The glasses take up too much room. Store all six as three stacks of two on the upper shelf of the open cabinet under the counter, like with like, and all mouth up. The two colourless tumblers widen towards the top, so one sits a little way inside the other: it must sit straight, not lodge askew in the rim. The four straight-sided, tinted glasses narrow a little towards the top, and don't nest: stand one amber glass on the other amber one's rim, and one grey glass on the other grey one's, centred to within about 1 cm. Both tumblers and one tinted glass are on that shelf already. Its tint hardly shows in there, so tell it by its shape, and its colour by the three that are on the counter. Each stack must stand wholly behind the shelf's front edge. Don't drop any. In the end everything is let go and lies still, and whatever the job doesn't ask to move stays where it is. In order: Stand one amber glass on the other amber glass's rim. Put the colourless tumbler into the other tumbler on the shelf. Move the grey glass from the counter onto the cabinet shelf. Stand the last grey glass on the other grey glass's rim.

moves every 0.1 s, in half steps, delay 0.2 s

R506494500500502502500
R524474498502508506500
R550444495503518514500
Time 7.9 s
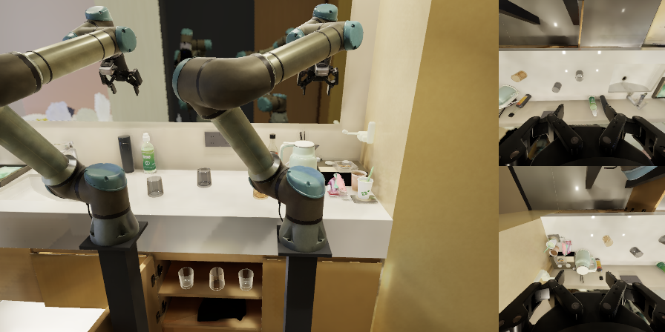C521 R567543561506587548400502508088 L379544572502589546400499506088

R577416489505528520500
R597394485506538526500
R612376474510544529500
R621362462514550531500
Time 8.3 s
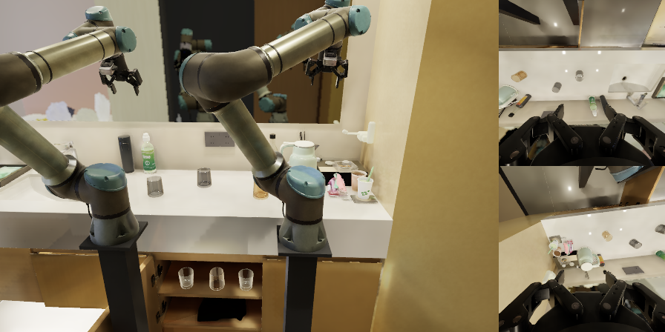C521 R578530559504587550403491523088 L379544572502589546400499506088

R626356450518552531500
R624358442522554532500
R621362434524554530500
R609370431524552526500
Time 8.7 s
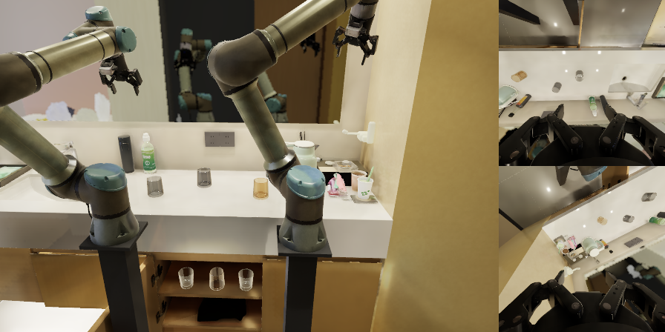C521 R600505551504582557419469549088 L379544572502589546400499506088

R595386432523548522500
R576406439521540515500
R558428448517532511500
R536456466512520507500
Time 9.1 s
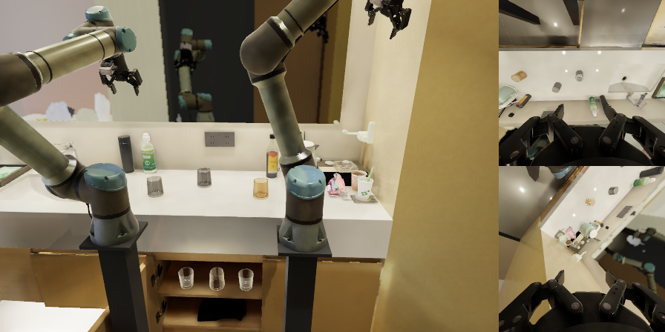C521 R616486541510575565439453564088 L379544572502589546400499506088

R517480485506508502500
R504496496
hold
hold
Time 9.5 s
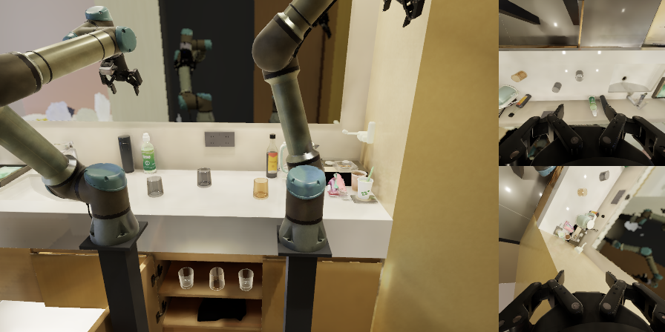C521 R622478535515571569449446567088 L379544572502589546400499506088

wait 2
L504504506500502502500
L512512525499508510500
L529528552497520520500
L547544581494530532500
L569560603493542540500
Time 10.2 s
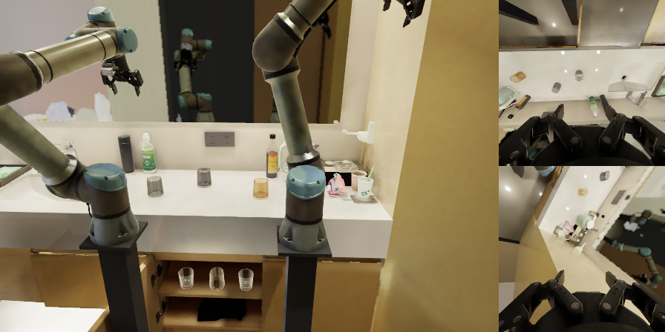C521 R622478535515571569449446567088 L380546576499589546401493510088

L592574619495550550500
L618592626494560558500
L644610626492566566500
L668624618491572572500
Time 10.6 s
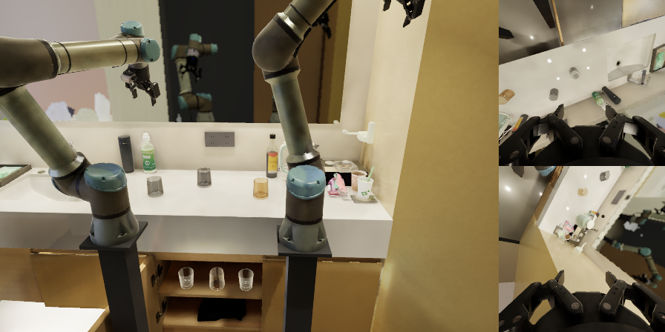C521 R622478535515571569449446567088 L393557593488589544411471535088

L693634603493578578500
L713644583494584584500
L727654557496586586500
L735660528500586588500
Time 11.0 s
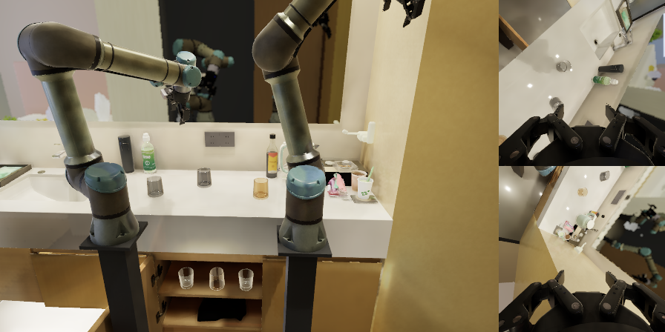C521 R622478535515571569449446567088 L428582615468580551464440571088

L735662496502586588500
L731662466506584591500
L717658441508580589500
L700652419512574585500
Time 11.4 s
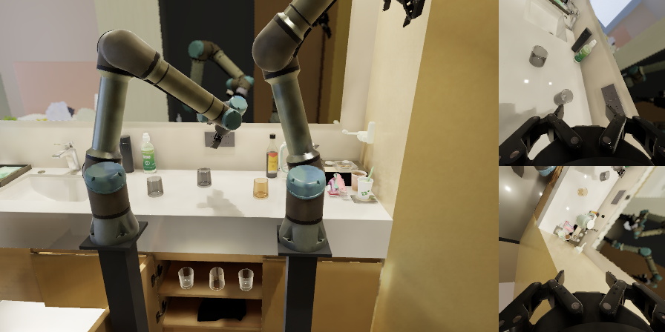C521 R622478535515571569449446567088 L470611616462559571540441570088

L677640406515568579500
L651628396517562573500
L625614396518554565500
L601598401518546555500
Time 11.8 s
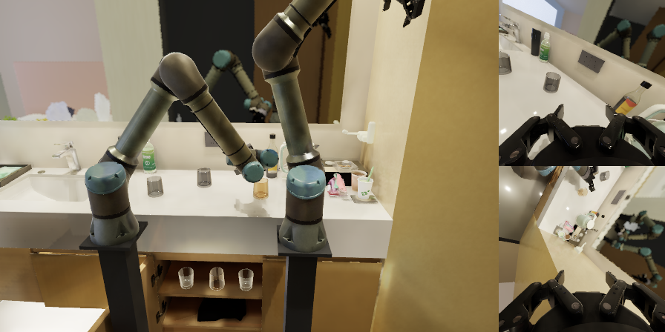C521 R622478535515571569449446567088 L503637601474535590588470537088

L576578415517536545500
L553556433514528533500
L531534460509516521500
L513516481503508508500
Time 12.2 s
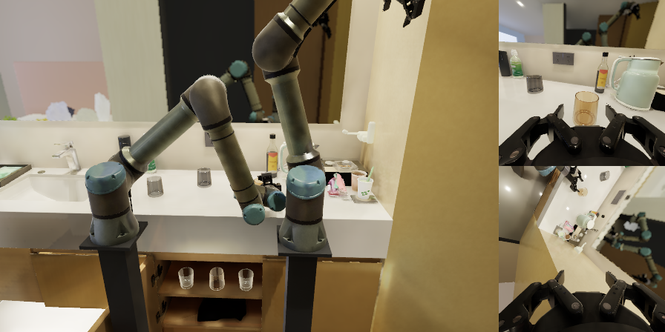C521 R622478535515571569449446567088 L518652585489519598599497512088

L502506494
hold
hold
hold
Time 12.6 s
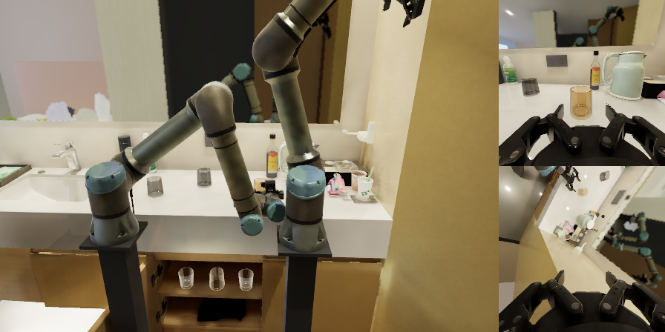C521 R622478535515571569449446567088 L519654583492517598600500508088

L499506510
L497510520
L494512530500498500500
L494512530
L494512532
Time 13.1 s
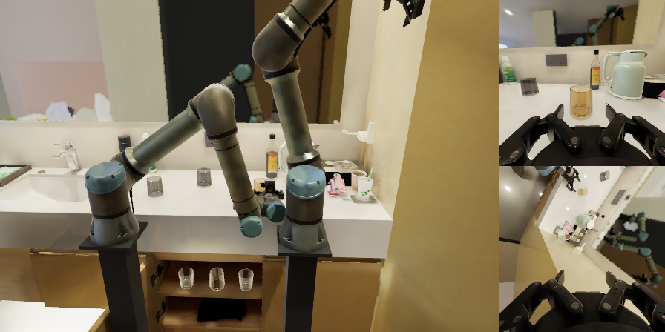C521 R622478535515571569449446567088 L519655585492518598600500508088

L494512532500498500500
L492512532
L494510530500496500500
L492512530
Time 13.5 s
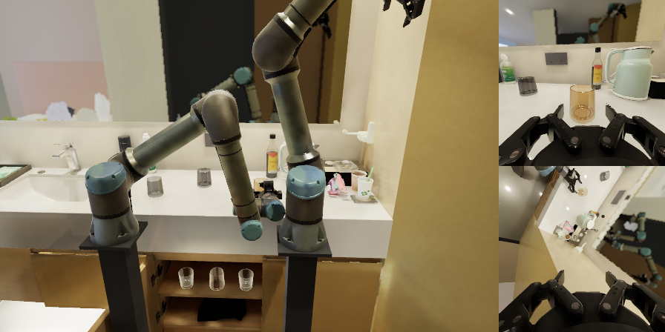C521 R622478535515571569449446567088 L518657591491518598600500510088

L494510530
L494510532
L496508532
L496508532
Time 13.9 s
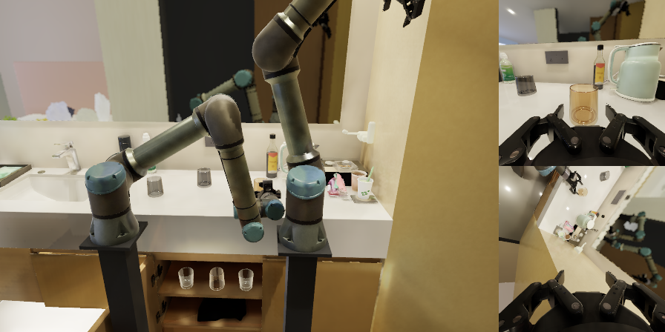C521 R622478535515571569449446567088 L517659595490518598599500511088

L496508532
L496508532
L496508534
L496508532
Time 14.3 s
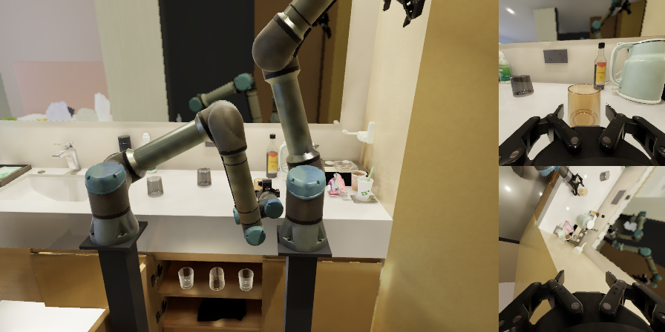C521 R622478535515571569449446567088 L516660601490518598599500511088

L496508532
L497504520500500500463
L497502510500500500463
L500500502500500500463
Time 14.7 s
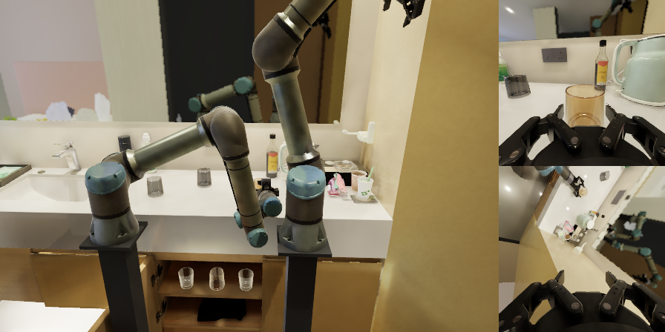C521 R622478535515571569449446567088 L516662606490517598599500511088

L500502502500498500475
L500502502500498500475
L500502502500500500475
L496492500
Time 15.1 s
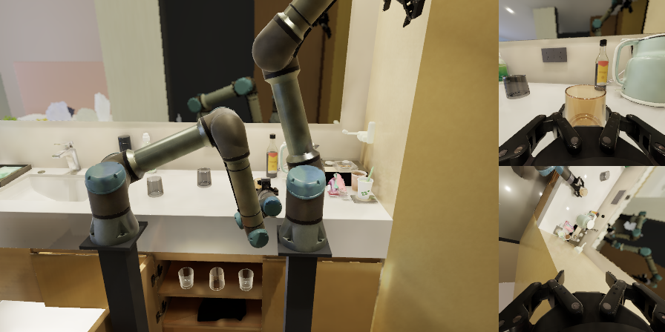C521 R622478535515571569449446567088 L516661607489517598599500511076

L490482497500498502490
L484476497
L484472497500494500490
L480478495500494498490
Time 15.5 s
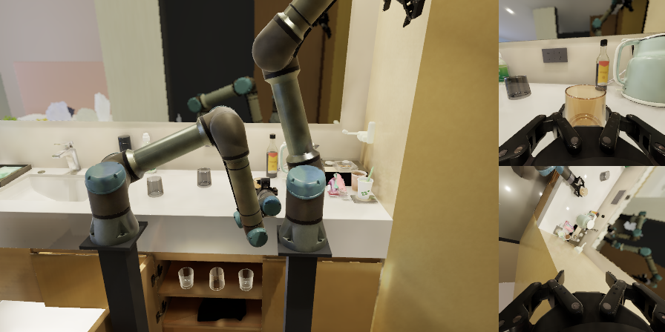C521 R622478535515571569449446567088 L514660606488517598599501512076

L478480495500492498490
L476484492502494498490
L478486493502494500490
L484490495
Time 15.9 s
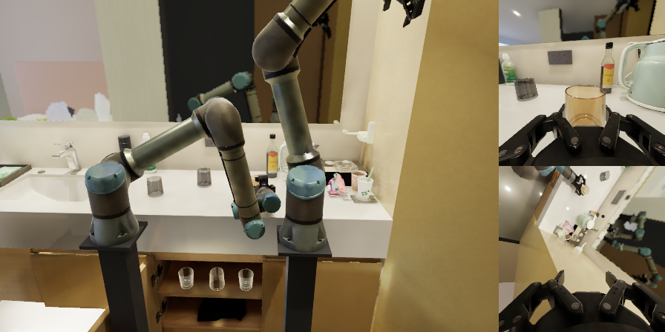C521 R622478535515571569449446567088 L510657605484518597599501516076

L486490497500496498490
L486490497500496498490
L484490495
L486490495500496500490
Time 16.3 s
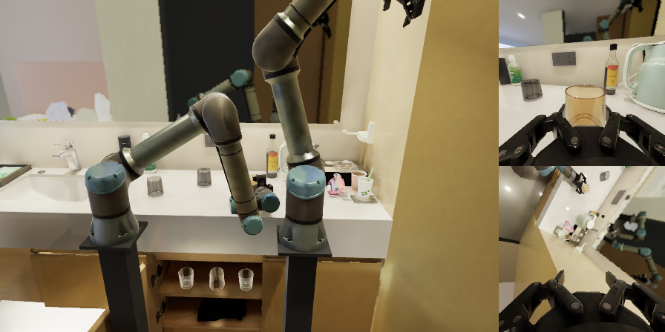C521 R622478535515571569449446567088 L506656605481517597598500519076

L488492497
L488490497500496500490
L490492497
L490492497500496498490
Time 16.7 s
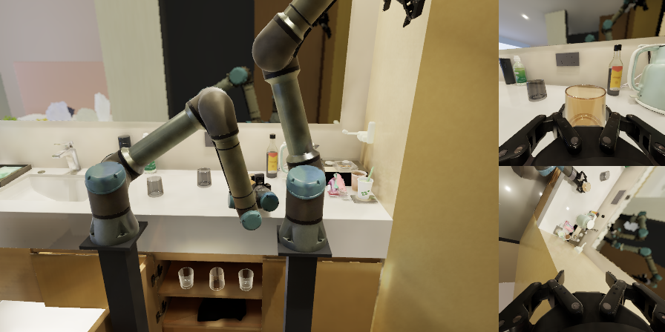C521 R622478535515571569449446567088 L504655604479517596598501521076

L492494497
L492492497500496498490
L492492497
L494492498
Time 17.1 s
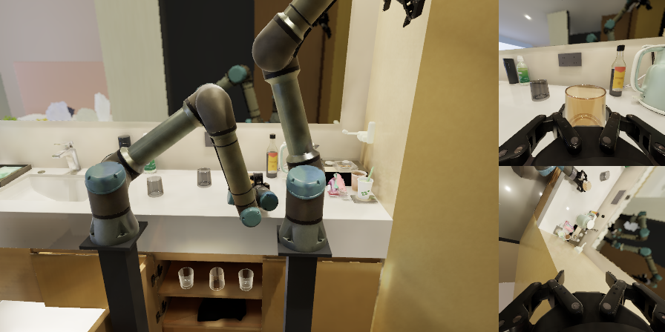C521 R622478535515571569449446567088 L502655603477517596597501523076

L496494498
L498494498
L498494498500498500490
L498496498
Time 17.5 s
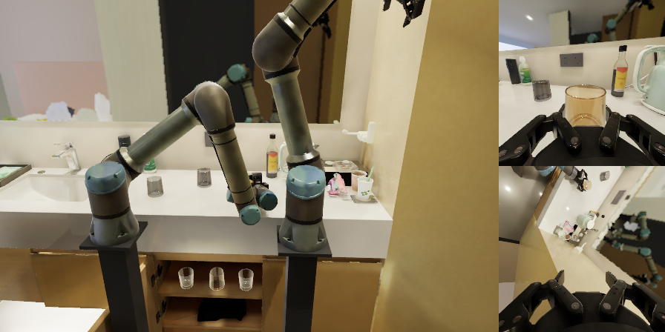C521 R622478535515571569449446567088 L501654603477517596597500524076

L498494500
L498494500
L496494498500498498490
L496494498
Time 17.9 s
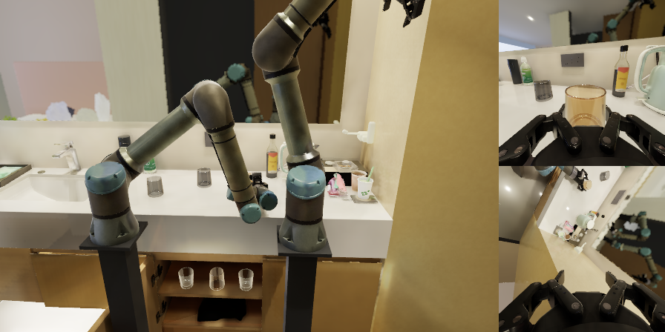C521 R622478535515571569449446567088 L500654603476518595597501525076

L496494498
L498494500
L498494500
L498494500500498500490
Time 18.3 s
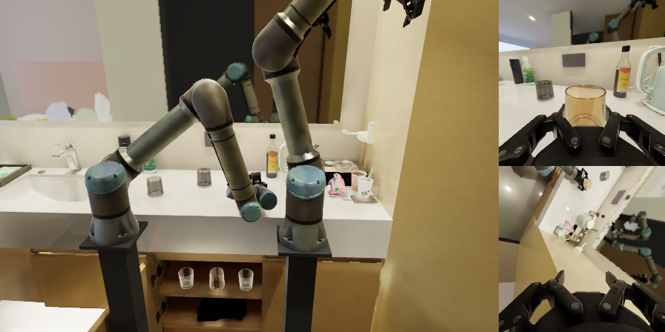C521 R622478535515571569449446567088 L499653603475518595597500526076

L498494500
L500496500
hold
hold
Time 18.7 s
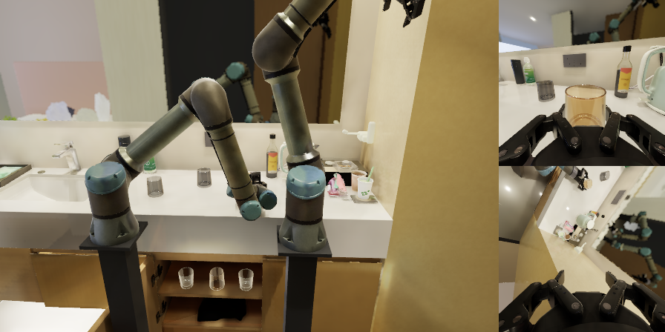C521 R622478535515571569449446567088 L498653602474518595596501526076

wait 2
L505498484500502500490
L512502443500510500490
L520508383498522500490
L517512331498532500490
L506508300498540498490
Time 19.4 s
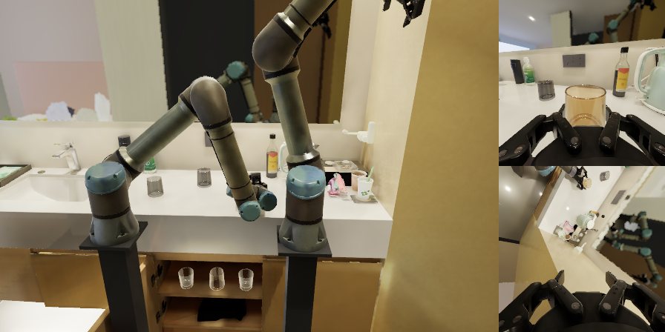C521 R622478535515571569449446567088 L500653594479518596598501521076

L482500290500544500490
L459492301500546500490
L442482328500544500490
L433476363500542500490
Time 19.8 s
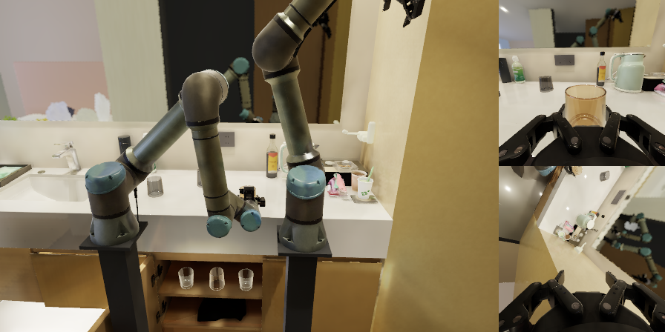C521 R622478535515571569449446567088 L498654558505519598600500495076

L437472399502536500490
L448476432502528498490
L467482462502518498490
L483492485500508500490
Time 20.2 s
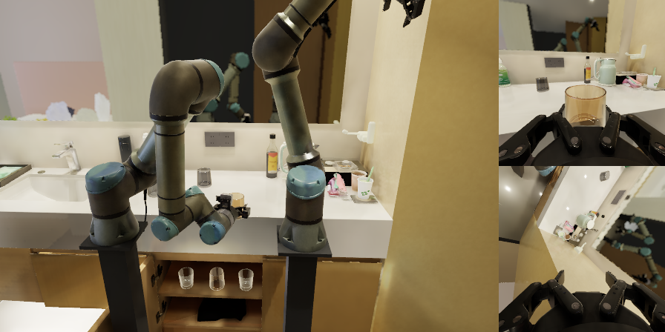C521 R622478535515571569449446567088 L487649537527518595596500472076

L496498496
hold
hold
hold
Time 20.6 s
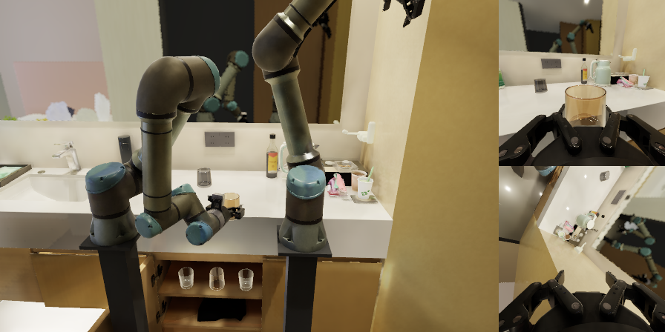C521 R622478535515571569449446567088 L485648535531518594595500469076

L502508498
L510528497500494500490
L520562493500488500490
L529600492498480502490
L530634494498476502490
L526664500498470502490
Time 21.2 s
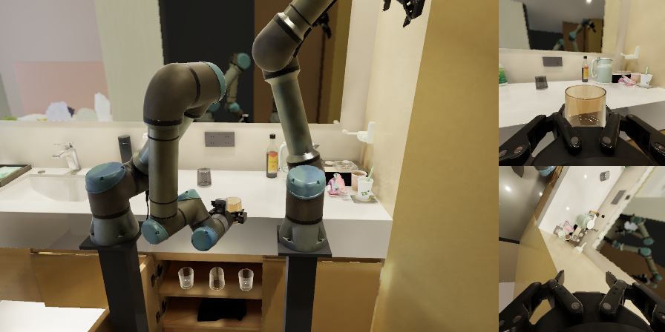C521 R622478535515571569449446567088 L488657534525518595597500475076

L515690509498466502490
L501712518498464502490
L480726527500462502490
L460730533502462500490
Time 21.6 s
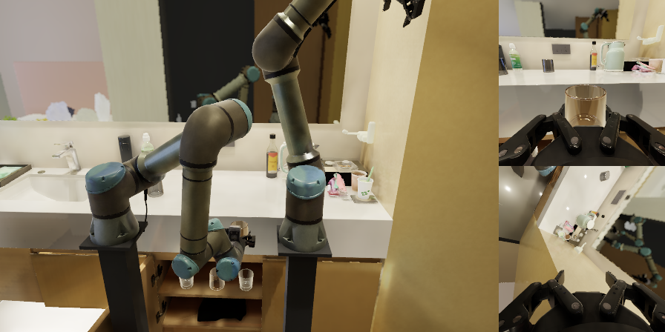C521 R622478535515571569449446567088 L492690535505520598600500495076

L439724540502464500490
L425710541502466500490
L417686538504470502490
L422654533504474502490
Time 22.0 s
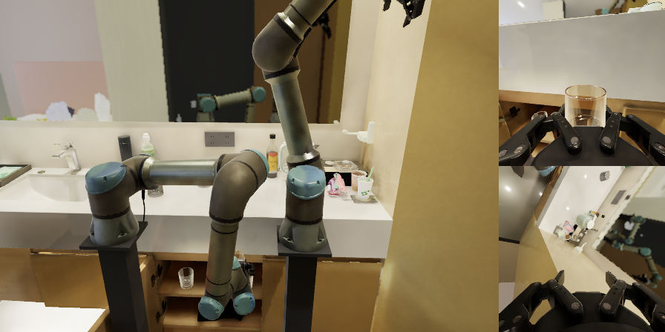C521 R622478535515571569449446567088 L484730541483520597599500517076

L430614527504482502490
L453570519502488500490
L475532508
L492508503
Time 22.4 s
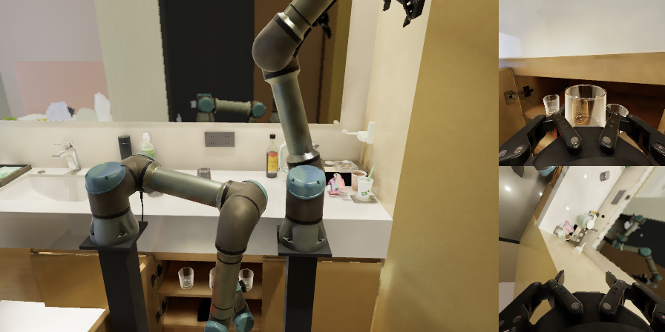C521 R622478535515571569449446567088 L472753546471518594595500530076

L496502502
L496502502
L496502502
hold
hold
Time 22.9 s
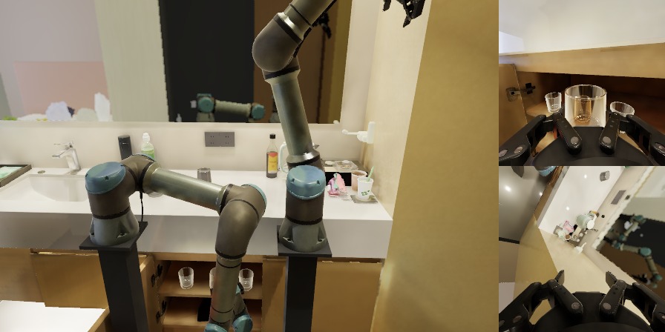C521 R622478535515571569449446567088 L471754546470518594595500531076

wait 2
L497500510
L495500522
L492500530
L490500531
L490500531
L490500531
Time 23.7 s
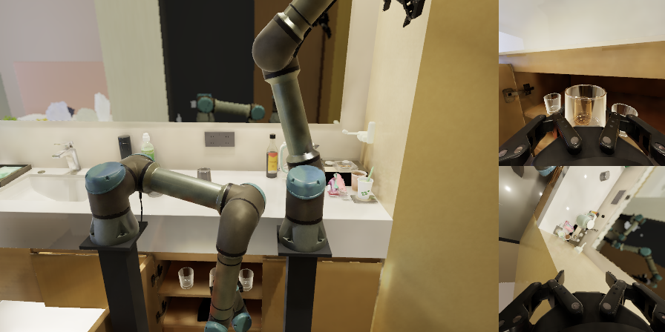C521 R622478535515571569449446567088 L470754550470517594595500531076

L490500531
L490500529
L490500529
L492500530
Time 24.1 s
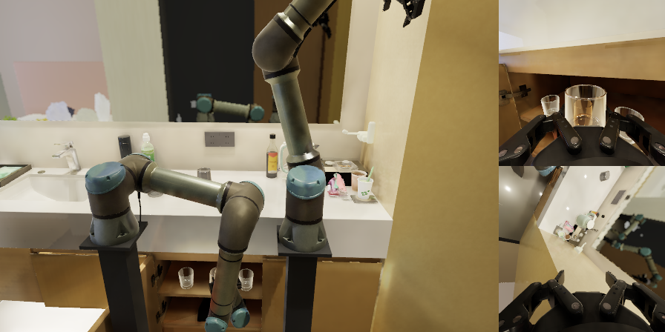C521 R622478535515571569449446567088 L468754556470517594595500531076

L490500529
L490500531
L490500531
L490500531
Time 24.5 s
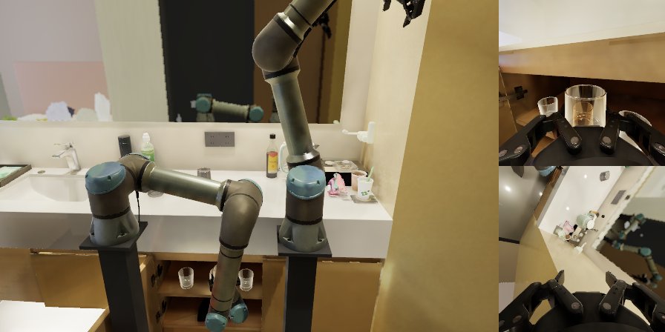C521 R622478535515571569449446567088 L466754561470517594595500531076

L490500531
L490498529
L492498530
L492500528
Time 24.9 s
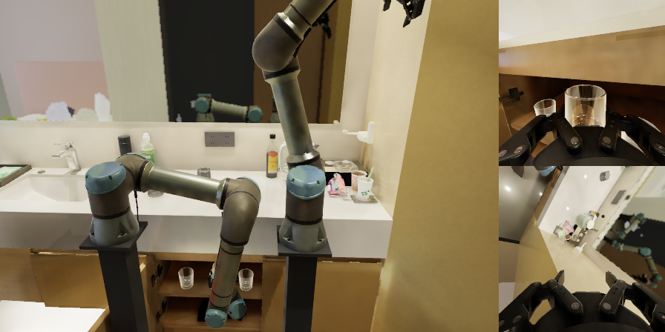C521 R622478535515571569449446567088 L465754567470517594595500531076

L492500530
L490500529
L492500532
L490500531
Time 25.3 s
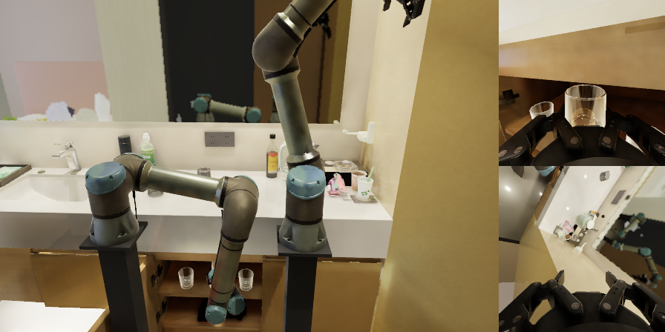C521 R622478535515571569449446567088 L463754572470517594595500531076

L492500532
L492500530
L490500529
L492500530
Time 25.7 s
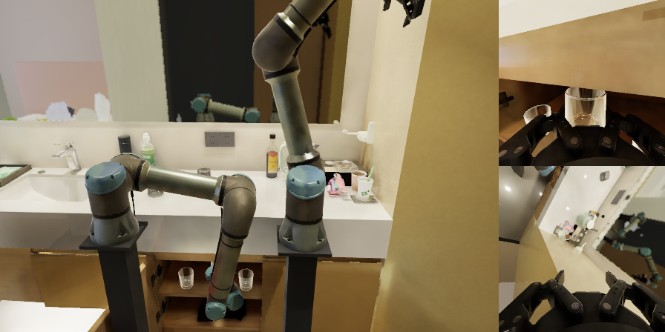C521 R622478535515571569449446567088 L461754578470517594595500531076

L492500530
L492500532
L492504526
L495506520
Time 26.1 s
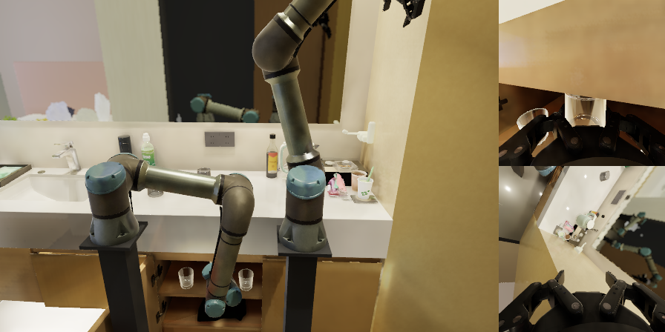C521 R622478535515571569449446567088 L460754583470517594595500531076

L497510510
L500510504
L500506500500500500514
L500502500500500500512
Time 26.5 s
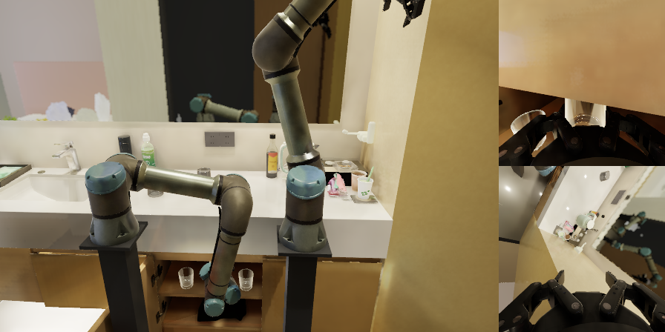C521 R622478535515571569449446567088 L459755586470517594595500531076

L500500500500500500512
L502500500500500500509
hold
hold
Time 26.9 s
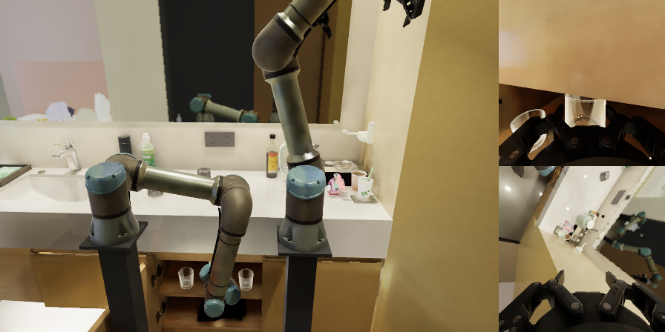C521 R622478535515571569449446567088 L459756586470517594595500531088

L505500488
L508500476
L512500467
L512498471
L514498471
